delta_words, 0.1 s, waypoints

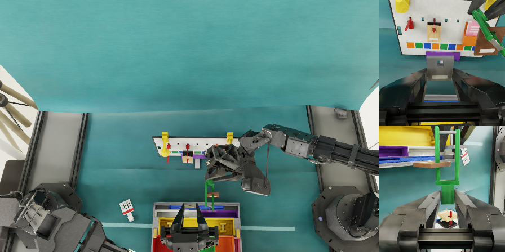R 44 813 225, -60 74 -31, -78 -62 5, 15. L -16 872 156, 3 22 98, 100 -6 -2, 30. Camera 1031, -2 91 42, 100 2 0

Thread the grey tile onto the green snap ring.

R left 21 down 16 near 2 tipright 1 close 15 L right 21 up 9 near 35 tipaway 1 cw 1 tipright 1 close 11
